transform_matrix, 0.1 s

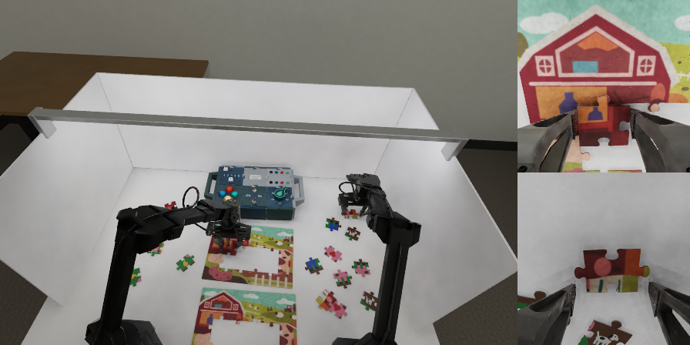R 541 -388 23, 1 0 -100, 2 -100 0, 65. L 372 83 19, -2 0 -100, -4 -100 1, 49. Camera -102 -35 935, 68 3 -74, 7 -100 2
right matrix: 1.000 0.017 0.006 0.541 0.017 -1.000 0.003 -0.388 0.006 -0.003 -1.000 0.023; gripper: 0.065
left matrix: 0.999 -0.044 -0.018 0.372 -0.044 -0.999 -0.005 0.083 -0.018 0.006 -1.000 0.019; gripper: 0.049

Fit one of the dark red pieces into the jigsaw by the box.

right matrix: 1.000 0.023 -0.012 0.537 0.023 -1.000 0.010 -0.386 -0.012 -0.010 -1.000 0.012; gripper: 0.066
left matrix: 0.999 -0.042 -0.023 0.371 -0.042 -0.999 -0.003 0.083 -0.023 0.004 -1.000 0.017; gripper: 0.038
